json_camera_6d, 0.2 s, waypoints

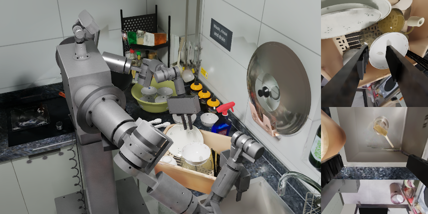R 312 361 1528, 5 81 59, 37 53 -76, 96. L 144 104 1829, 22 94 28, 81 -2 -59, 26. Camera 1352, 0 -83 -56
{"right": {"position": [0.312, 0.361, 1.528], "rotation": [0.929, -0.253, 0.269, 0.366, 0.533, -0.763], "gripper": 0.096}, "left": {"position": [0.144, 0.104, 1.829], "rotation": [0.546, -0.352, 0.760, 0.809, -0.015, -0.588], "gripper": 0.026}}

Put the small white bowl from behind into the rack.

{"right": {"position": [0.312, 0.361, 1.528], "rotation": [0.929, -0.253, 0.269, 0.366, 0.533, -0.763], "gripper": 0.096}, "left": {"position": [0.170, 0.034, 1.856], "rotation": [0.576, -0.342, 0.743, 0.788, -0.010, -0.616], "gripper": 0.026}}
